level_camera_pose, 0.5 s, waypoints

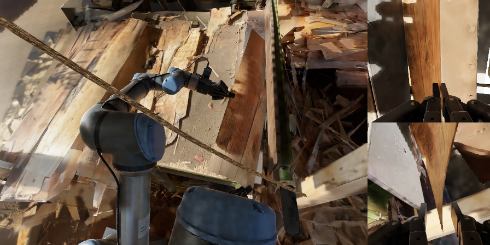R 157 773 149, 81 9 58, 31 -90 -29, 32. L 148 695 555, 92 24 -32, 23 -97 -7, 4. Camera 861, -10 85 52, 99 12 0
R539693287581509558531410471032 L537674389592524468523403493004

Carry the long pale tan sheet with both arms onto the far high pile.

R540693288580509559531409471032 L537674389592524468523403493000
